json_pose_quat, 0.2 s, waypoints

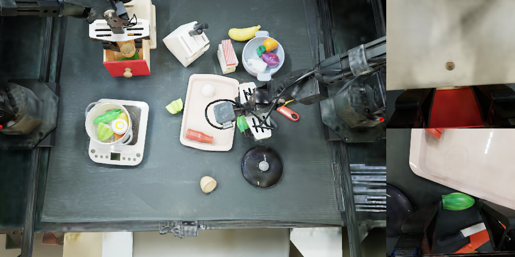R -31 -158 12, -6 21 -98, 98 21 -1, 55. L 182 171 59, 11 2 -99, 3 -100 -1, 46. Camera -230 -19 806, 22 1 -97, -2 -100 -1
{"right": {"position": [-0.031, -0.158, 0.012], "rotation": [0.089, -0.624, -0.774, -0.062], "gripper": 0.055}, "left": {"position": [0.182, 0.171, 0.059], "rotation": [0.007, -0.998, -0.012, -0.053], "gripper": 0.046}}

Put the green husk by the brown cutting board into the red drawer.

{"right": {"position": [-0.033, -0.161, 0.008], "rotation": [0.087, -0.621, -0.777, -0.056], "gripper": 0.050}, "left": {"position": [0.173, 0.168, 0.100], "rotation": [0.005, -0.998, -0.011, -0.055]}}
